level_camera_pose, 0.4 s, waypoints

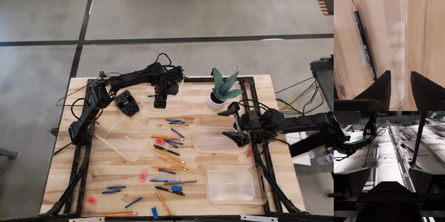R 210 760 295, -95 -29 -8, 10 -6 -99, 80. L -42 930 520, 1 99 12, -9 12 -99, 19. Camera 1033, -2 91 42, 100 2 0
R552690324405471492510494401080 L489732380501599512491512401019

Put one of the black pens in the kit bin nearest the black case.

L494723372508598517482519403019
